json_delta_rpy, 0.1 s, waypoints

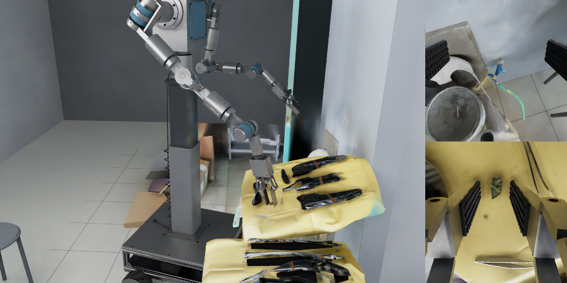R 563 -369 -3, 27 8 -96, 91 -34 23, 31. L 564 395 201, 73 1 -68, -1 -100 -3, 92. Base. Camera 839 -1891 834, -32 88 -34, 94 34 0

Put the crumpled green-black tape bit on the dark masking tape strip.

{"right": {"position": {"x": 1.1, "y": 2.5, "z": 1.4}, "rotation": {"roll": 0.2, "pitch": 0.4, "yaw": -0.9}, "grip": 0.31}, "left": {"position": {"x": -0.5, "y": 0.1, "z": 0.0}, "rotation": {"roll": 0.2, "pitch": 0.1, "yaw": 0.2}}, "base": {"forward": 0.0, "left": 0.0, "turn_left": 0.1}}
